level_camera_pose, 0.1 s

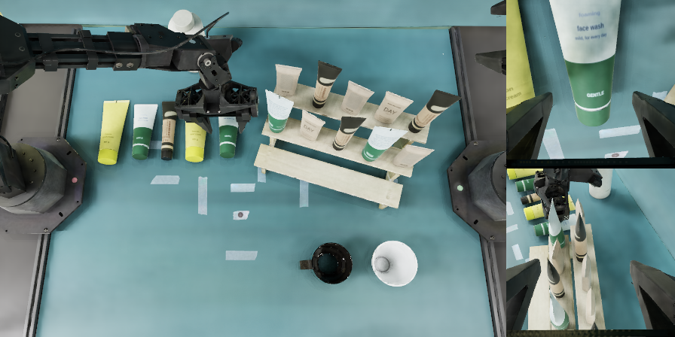R 257 374 258, -79 50 35, 41 0 91, 62. L -78 728 292, 10 97 -22, 99 -11 -4, 57. Camera 778, -3 96 27, 100 3 0
R564594314421550535541500591062 L481682323510597478599489496057

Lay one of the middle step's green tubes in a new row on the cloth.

R564594314421551535541500591062 L481676319515599498598485490057
